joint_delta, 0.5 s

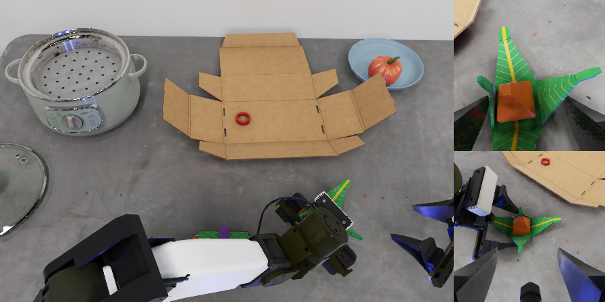R joints -30 56 46 -59 -48 -63, 232 -282 161, 54 54 -64, 71 -71 0, 64. L joints -65 127 81 5 -20 0, 290 -188 29, 59 -50 -63, -75 -64 -19, 77. Camera 1 9 689, 57 -1 -82, -1 -100 1

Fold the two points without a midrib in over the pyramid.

R500500500500500500501 L537479493490562410461
